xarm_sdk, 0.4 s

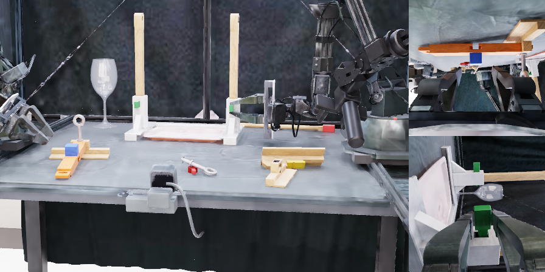R 165 -102 93, 4 100 0, -1 0 100, 17. L -163 283 70, 18 -85 -50, 98 14 12, 47. Camera -1398 -212 321, 97 12 -19, 12 -99 1
right.set_servo_cartesian([164.9, -102.1, 92.7, 90.2, 0.4, 177.9])
right.set_gripper_position(274)
left.set_servo_cartesian([-162.6, 282.8, 69.8, 166.1, 58.9, 86.0])
left.set_gripper_position(764)

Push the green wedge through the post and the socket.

right.set_servo_cartesian([182.3, -103.7, 90.8, 90.3, 0.3, 176.4])
right.set_gripper_position(0)
left.set_servo_cartesian([-162.7, 282.8, 69.8, 166.4, 58.9, 86.2])
left.set_gripper_position(783)
